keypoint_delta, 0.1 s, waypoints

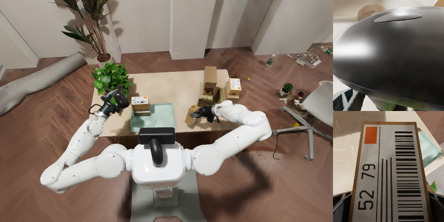R 174 1117 626, -75 60 28, -60 -44 -67, 72. L -310 911 643, 53 -10 84, 49 84 -20, 49. Camera 1256, -1 87 49, 100 2 0

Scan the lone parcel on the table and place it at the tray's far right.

R471482496486496462526516541 L500499500478464509522539491
